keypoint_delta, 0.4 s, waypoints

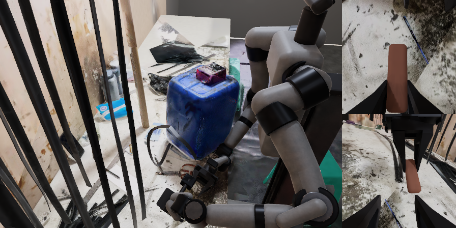R 89 833 574, -57 3 -82, -80 -23 55, 41. L 11 827 502, 0 90 43, 84 23 -50, 23. Camera 920, 0 62 78, 100 0 0

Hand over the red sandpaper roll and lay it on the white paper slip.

R512500507498506500491512509 L483530561455471555488482517
